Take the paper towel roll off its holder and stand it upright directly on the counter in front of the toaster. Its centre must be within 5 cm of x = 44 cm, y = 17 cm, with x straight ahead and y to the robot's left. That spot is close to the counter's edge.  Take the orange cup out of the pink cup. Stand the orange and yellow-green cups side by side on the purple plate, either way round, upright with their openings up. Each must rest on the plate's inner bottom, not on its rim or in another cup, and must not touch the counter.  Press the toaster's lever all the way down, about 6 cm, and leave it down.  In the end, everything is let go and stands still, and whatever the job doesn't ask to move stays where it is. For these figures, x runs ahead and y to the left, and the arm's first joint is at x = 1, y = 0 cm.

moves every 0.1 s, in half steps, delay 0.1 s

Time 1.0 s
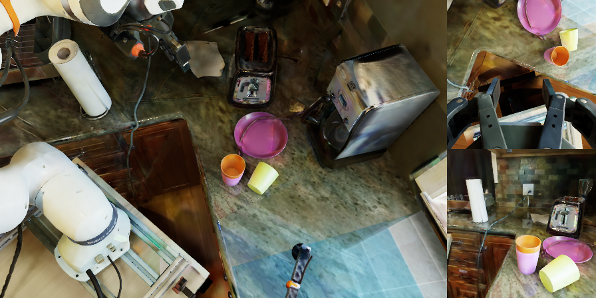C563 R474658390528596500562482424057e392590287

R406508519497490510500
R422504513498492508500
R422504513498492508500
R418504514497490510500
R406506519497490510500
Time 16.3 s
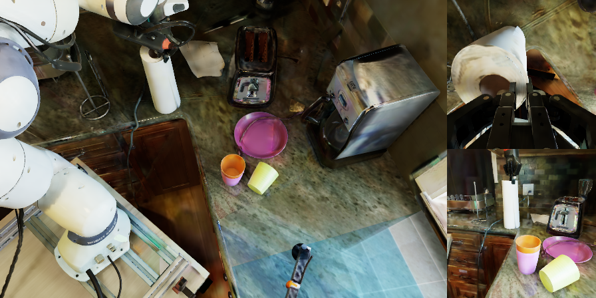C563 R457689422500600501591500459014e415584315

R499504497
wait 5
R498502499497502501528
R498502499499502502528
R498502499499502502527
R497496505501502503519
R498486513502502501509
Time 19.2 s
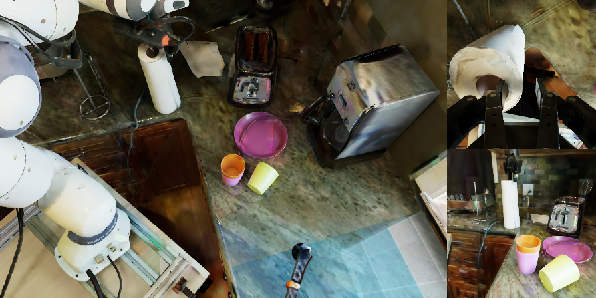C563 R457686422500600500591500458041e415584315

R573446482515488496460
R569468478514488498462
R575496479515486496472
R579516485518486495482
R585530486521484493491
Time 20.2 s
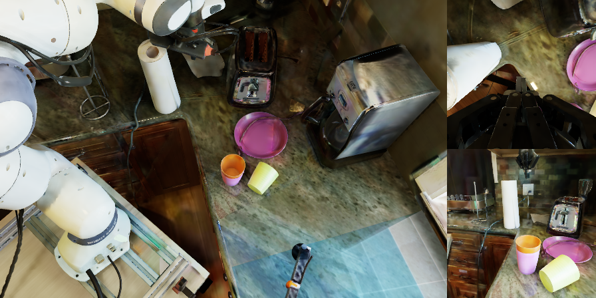C563 R482683418502599516595503469000e417583312

R572536488517486493500
R574536489520486492500
R585538490522484491500
R568532488517488493500
R573534487516488490500
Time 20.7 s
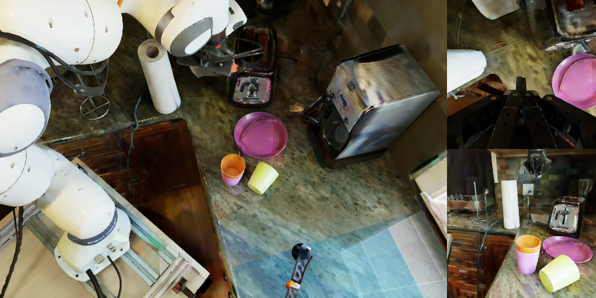C563 R495688417502597526597505476000e421584314

R576536490518486491500
R588538489519484489500
R571532488514488489500
R575536492514488489500
R578538500516488490500
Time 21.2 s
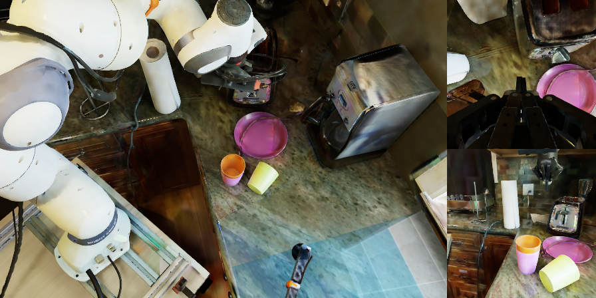C563 R507695414501594535598505483000e427585319

R586542502517486488500
R588554507515488487500
R581560512511490487500
R571560514508492488500
R555546511503494488500
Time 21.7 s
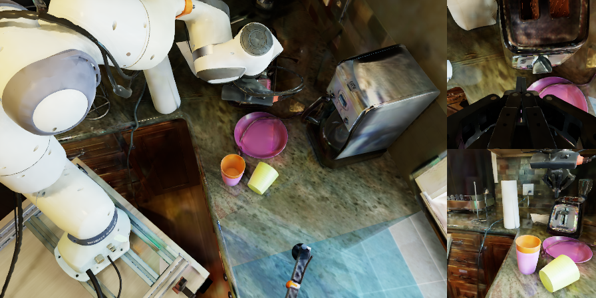C563 R518702415500589545599505490000e434587326

R545540513503496490500
R536532513501496489500
R531528510501498489500
R527526509501498489500
R525524508500498491500
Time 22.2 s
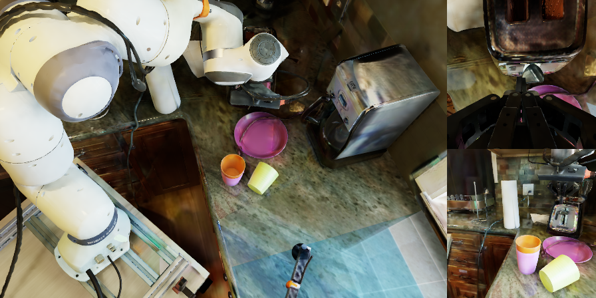C563 R523709419500588547600504492000e440591333

R522522504500498491500
R523520502500500491500
R521520502500500491500
R521520502500500491500
R521514499500500491500
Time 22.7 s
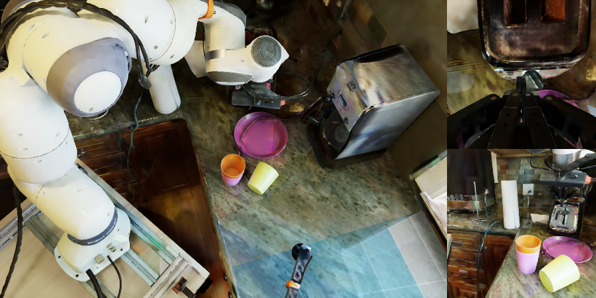C563 R524712421500588547600504493000e442592336

R520510496500500491500
R519506494498500490500
R518504491498500490500
R516502490498500490500
R516504490498500490500
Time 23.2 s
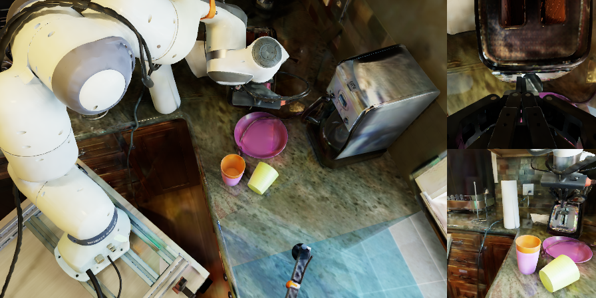C563 R524713422500588547600504493000e443593337

R512504490499500493500
R504504491
R499504493
R498502495
R495500496
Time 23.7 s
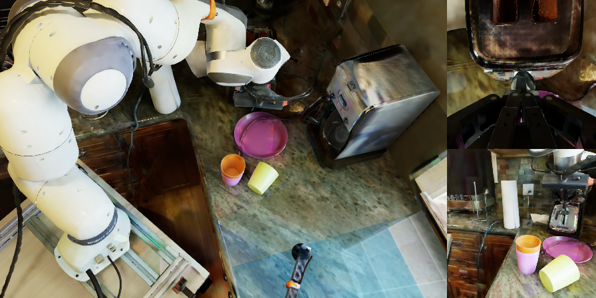C563 R527714421503588547600500493000e443593337

R496498498
R496496498
R497496501
R498496499
R498496499
R498496499
R498496499
R498496499
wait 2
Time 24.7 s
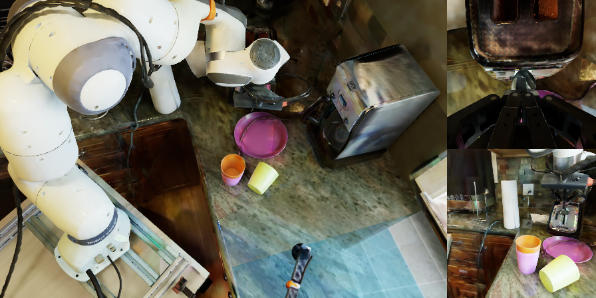C563 R526714421503588547600500492000e443593337

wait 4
R499504502
R499508502
R500520500
R502532501
R504546500
R508556502
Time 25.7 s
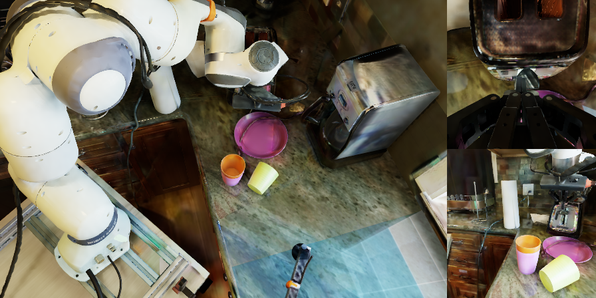C563 R525715421502588548600501493000e443593337

R509564504
R509568504
R511554505
R511552505
R512550508
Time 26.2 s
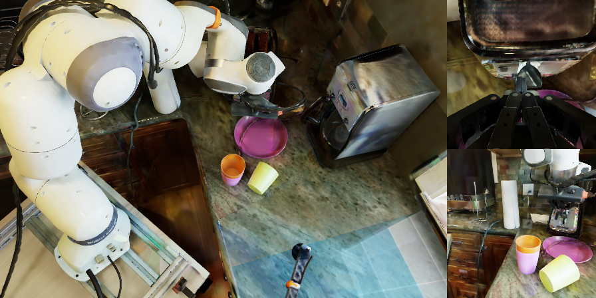C563 R524723420503588548600501493000e446595340

R513548511
R514540511
R514538511
R514536511
R514538511
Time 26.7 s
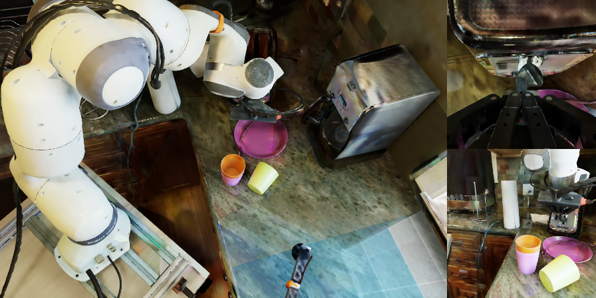C563 R524728419503588547600501493000e447597342

R514538511
R514538511
R514536511
R514530511
R514524511
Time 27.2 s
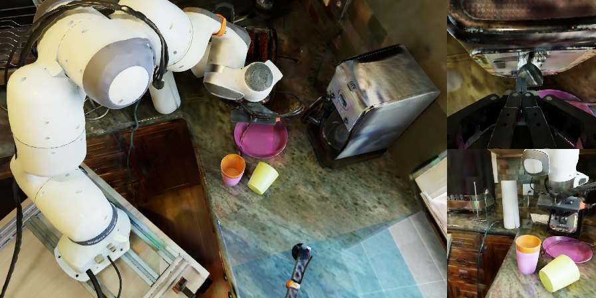C563 R524731420502588547600501493000e449599343

R514520511
R514518511
R514516511
R511512510
R507510508
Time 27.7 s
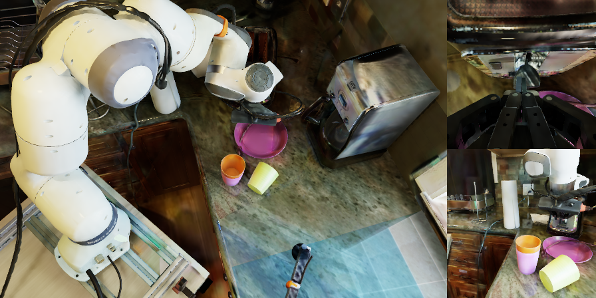C563 R525733420503588547600501493000e450600344

R505510507
R504510506
R504510506
R504510506
R504510506
R504510506
R504510506
R504510506
R504510506
R504510506
R504500497
R503490490
R505470462493502501500
R507450435489506504500
R509444409481512506540
R502440394475516510540
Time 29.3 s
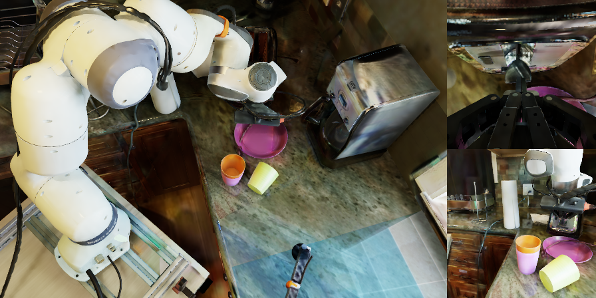C563 R529731417505590544600499491002e450599343

R486448404478516514540
R481460402472518517540
R483474398468522520540
R482482413472520517540
R486484409470522516540
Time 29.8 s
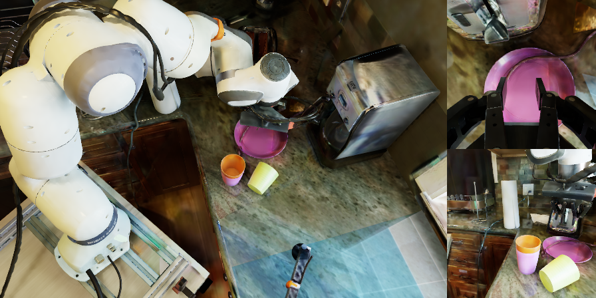C563 R534726401504596529598502481044e447595338

R489484404464524518539
R489484417470522516529
R495480413468524516520
R501480407465526517511
R499482420469522514500
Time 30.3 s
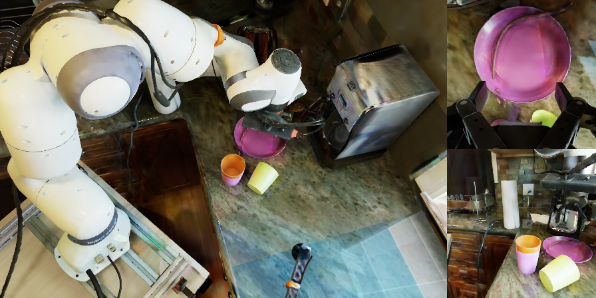C563 R535726387499599511595505469086e447595337

R504486413466524515500
R508490406461526517500
R507492417464522514500
R512500417463522513500
R510506420463522511500
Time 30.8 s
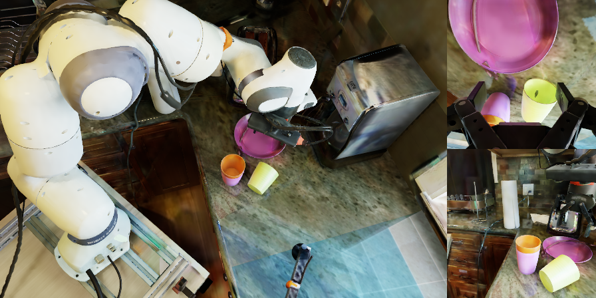C563 R538726374491599495590505457087e449597338

R507508421465522512500
R507514430468520511500
R504514442471518508500
R504512451474514507500
R501508456478512505500
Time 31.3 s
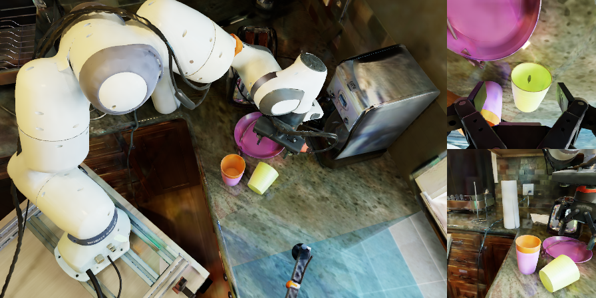C563 R540731365485597482585504448087e454601343

R500502460480512504500
R499494462482510505500
R498492463485510504500
R497492465485510504500
R496496467487510505500
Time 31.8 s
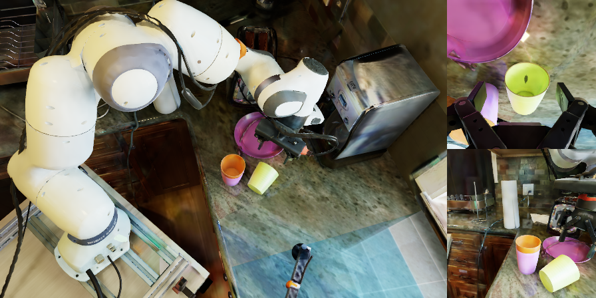C563 R540735363483596477584502445087e457605346

R495492469488508503500
R494488471488508503500
R493482474490508502500
R492478476490506502500
R492476476490506502500
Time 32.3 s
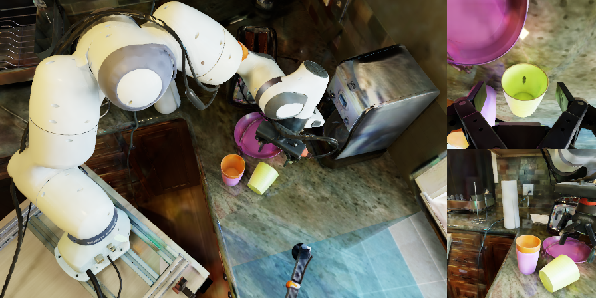C563 R541737362482595475583501444087e458606347

R492476476490506502500
R493478479493506501500
R494482486
R493486492
R494492499
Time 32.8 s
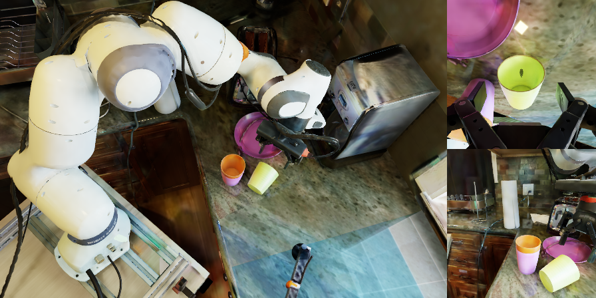C563 R541735359480594472581500442087e458606347

R493496501
R493500501
R494504499
R496504500
hold
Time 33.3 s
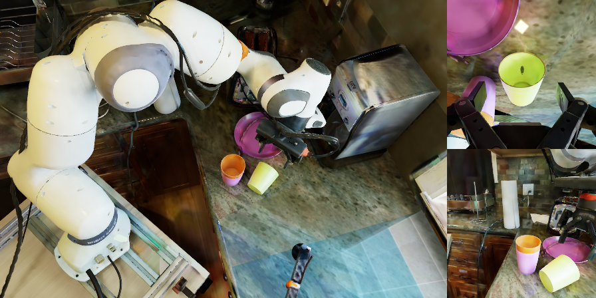C563 R540734359480594472581500442087e457605346

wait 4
R501506498
R499514497
R497528492
R496542489
R494552488
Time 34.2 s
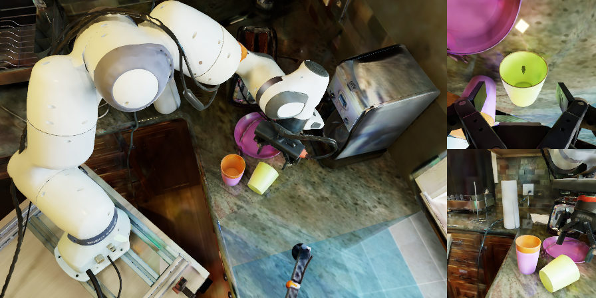C563 R539735358480594472581500442087e457605346

R496556489
R500556491
R504544497
R504540500
R506536501
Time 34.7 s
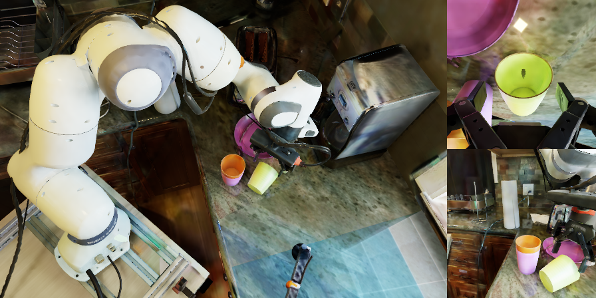C563 R537742355481594471581499442087e458606347

R506536501
R506536501
R505534503
R505534503
R505534504
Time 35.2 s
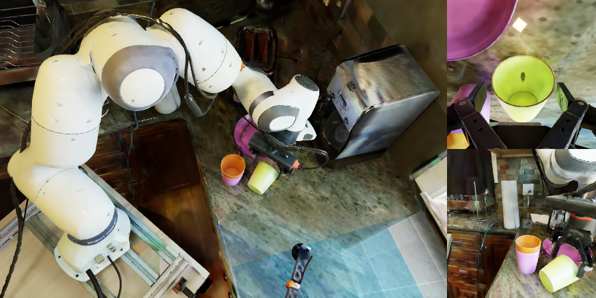C563 R536745354481593470582498442087e459607348

R506528505
R506524505
R507520508
R507520508
R507518508
R507518508
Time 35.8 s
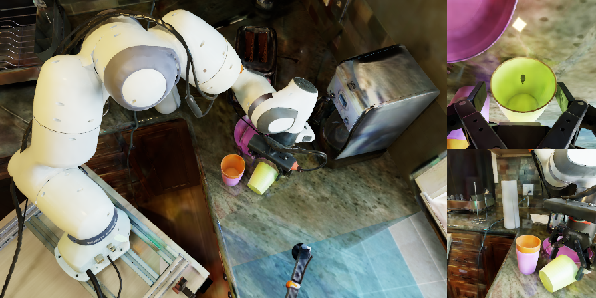C563 R536747353481593470582498442087e459608349

R508516506
R507512503
R507506503502498501460
R507502503502498501460
R505500504500498500460
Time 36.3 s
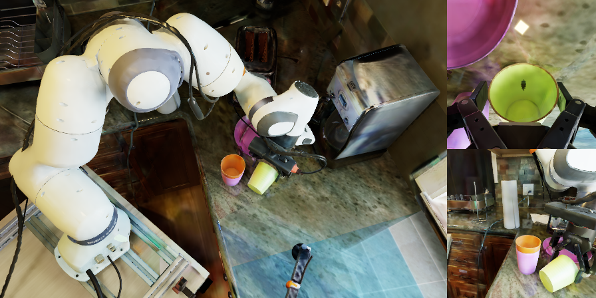C563 R536749354480594472581500442080e461609349

R503498504500500500460
R500498500499500502460
R498498499499500502460
hold
R496498498
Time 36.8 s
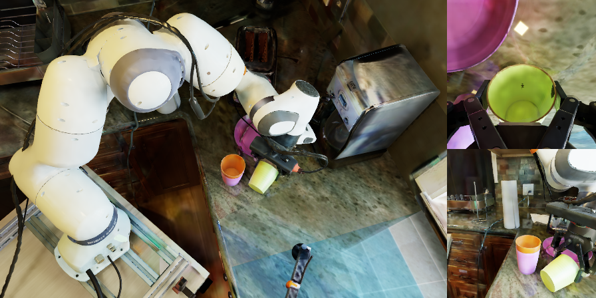C563 R537749354481594472582500442076e461610349

R496498498
R496498498
R496498498
hold
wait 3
R499490497
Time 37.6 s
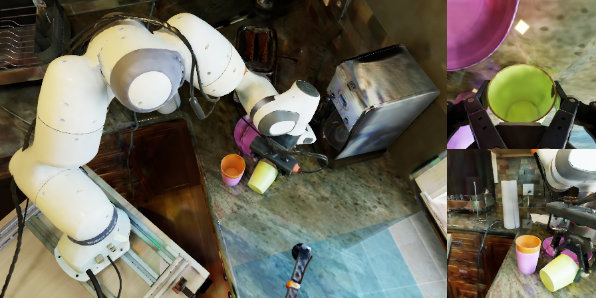C563 R537749354480594472582500442076e461609348

R499482497
R497450496508496497490
R496420494513494495490
R491380491528488493490
R481352489537484492490
R474350494545482491490
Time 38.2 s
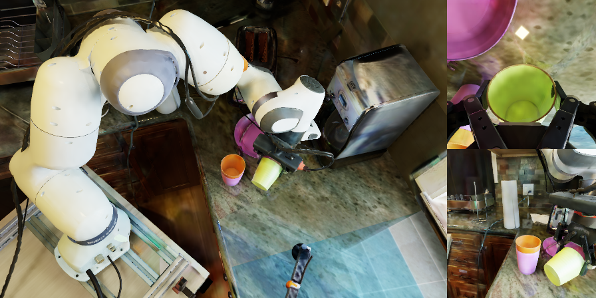C563 R540740355483596478584503445076e458605344

R467358504550480489490
R465392525554478489490
R467422544554478489490
R474454558554478486490
R482474565552478485490
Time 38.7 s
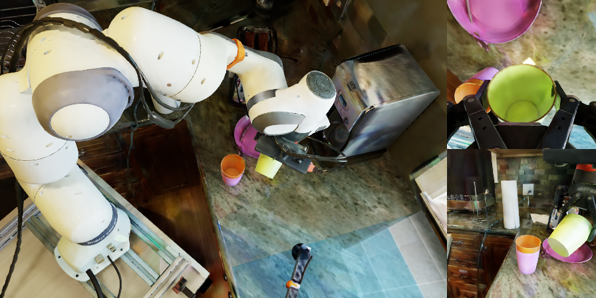C563 R538717359488599507590514459076e447592327

R487488567550478484490
R493492565550478484490
R495494564549480482490
R499494562549480482490
R500496560546480482490
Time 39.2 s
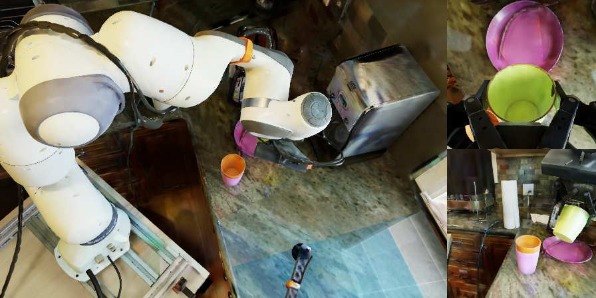C563 R537713374490591540596519479076e445590324

R501498558545480484490
R498500559546480487490
R500500560546480487490
R503500562546480487490
R507502563545480489490
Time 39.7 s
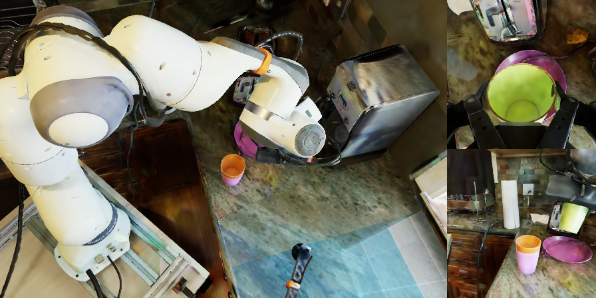C563 R537711387491574566599514498076e448592325

R507508563545478489490
R509516564545478489490
R511540556540482491490
R510562549533486492490
R508588533522490495490
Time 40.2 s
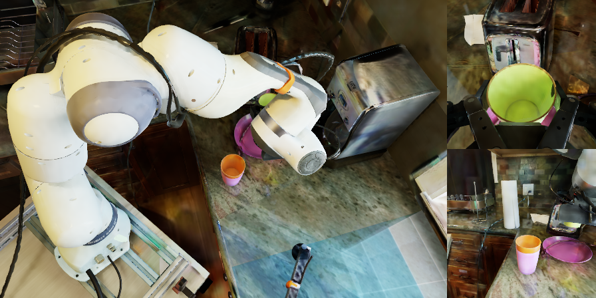C563 R537710400485552584599505515076e457598329

R506604521512494497490
R505584507
R504578502
R504568497
R502564496
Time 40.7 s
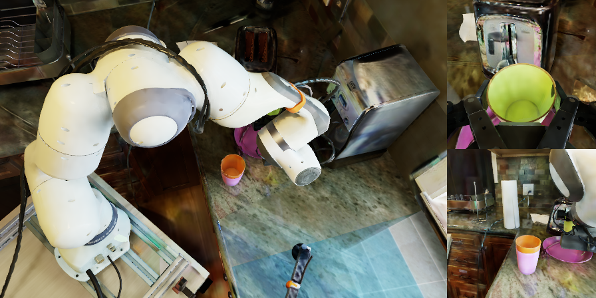C563 R538724404483544588598501519076e468607333

R500562496
R500556496
R500550496
R500544496
R500534496
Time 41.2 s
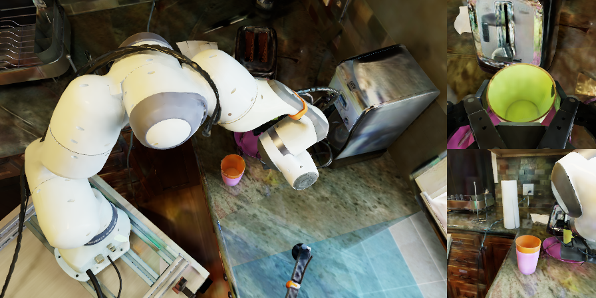C563 R538731405483544588598501519076e472612335

R501532498
R500530500
R502530501
R500528500
R500526500
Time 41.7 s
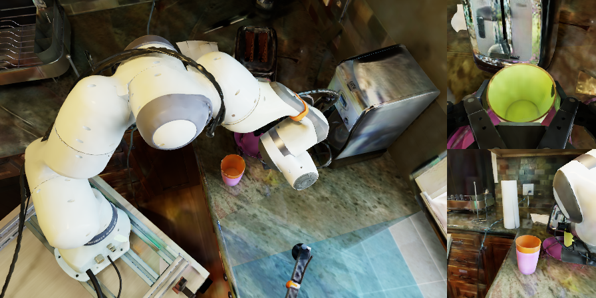C563 R539734406482544588598501519076e474614336

R499524497
R498522495
R497520492
R497520492
R497520492
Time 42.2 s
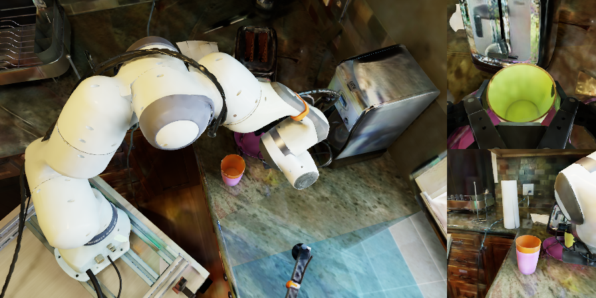C563 R539735407482543588598501519076e475615336

R497518492
R498514495
R500508496
R499504497
hold
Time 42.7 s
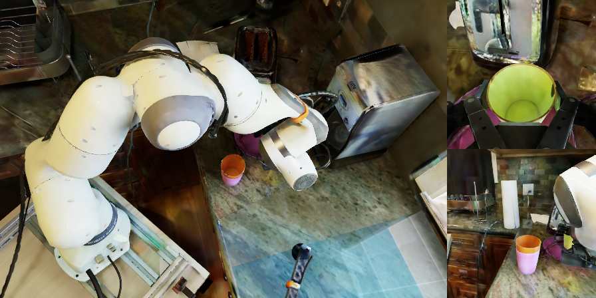C563 R539737406482544588598502519076e475616336

hold
R499502497
R499502497
R497502496
R496502498
R495502497
R495502497
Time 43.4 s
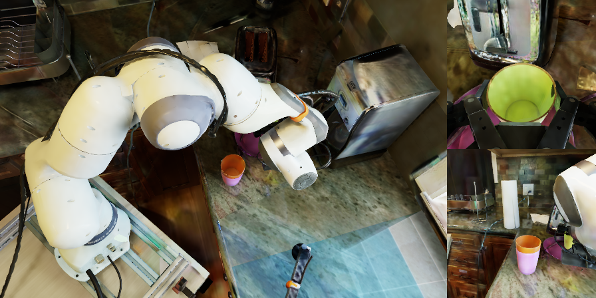C563 R539737406483545588598501518076e475616336

R495502497
R495502497
R496502498
R496502498
R496502498
R496502498499498502514
R496502498499498502512
R496502498499498502512
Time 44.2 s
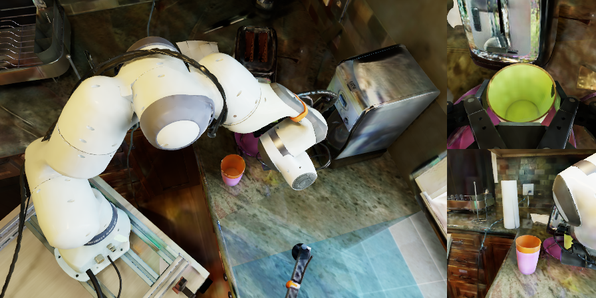C563 R539737406483545588598502518079e475615336

R499498502500498500506
R505494504
R506492505
R506492505
R507492503
R505494503
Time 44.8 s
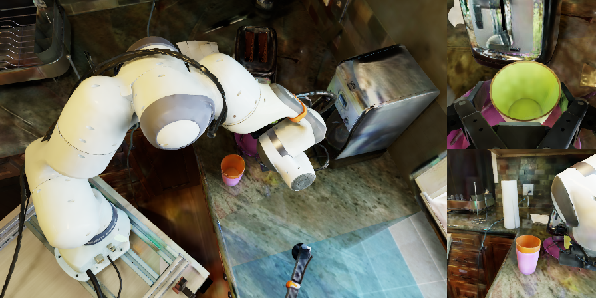C563 R538738406483546587598502518087e475615336

R502496501
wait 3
R497490496
R496480494
R495452487499500502500
R494424479
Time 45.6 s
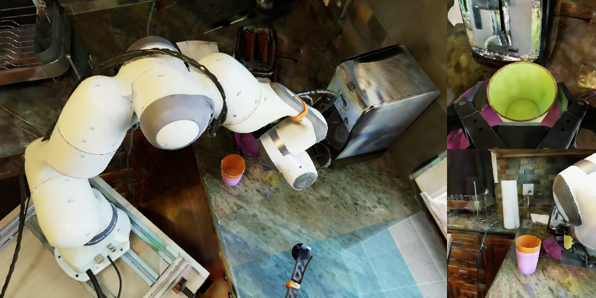C563 R539737406483546587598501519087e474614336

R487396467493502501500
R478380458489502499500
R462390446479504497500
R449406440471504495500
R437442434461506494500
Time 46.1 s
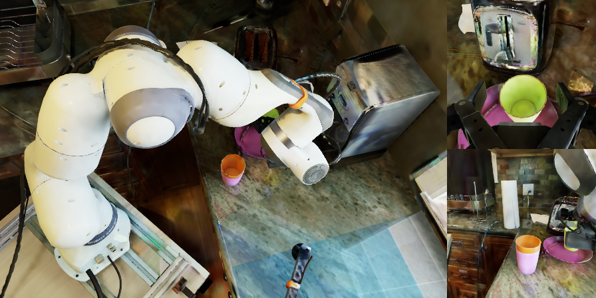C563 R540721399482552584598502520087e465605332

R428468434455506492500
R425488435452508490500
R425498435450508489500
R428502434450508489500
R429500432450506489500
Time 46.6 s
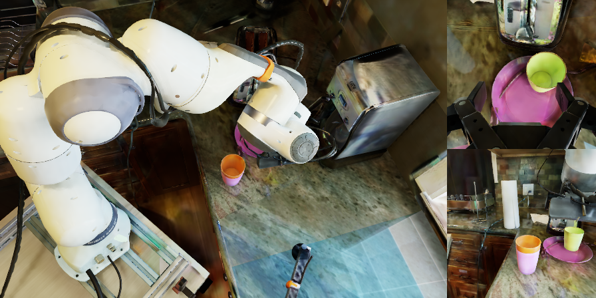C563 R530717388486575564598503517087e449593326

R431500431452506490500
R433498432452506490500
R435500433452508488500
R436500435453508486500
R439504443455506487500
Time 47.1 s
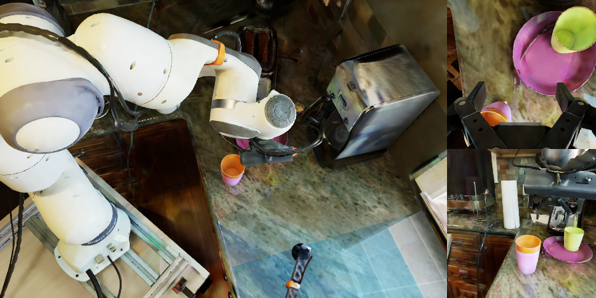C563 R520719375491593535599504514087e437587320

R444506451461506488500
R454506462469504490500
R466512470476504490500
R475514474482504491500
R481514480486504493500
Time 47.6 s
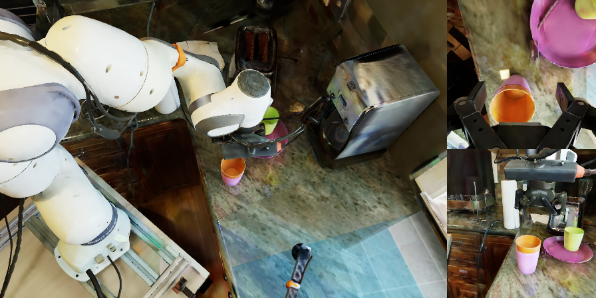C563 R511721367496599511599503512087e430585316

R485512481488504492500
R487510485490502493500
R490510488492502494500
R491512491492502494500
R494512495494502495500
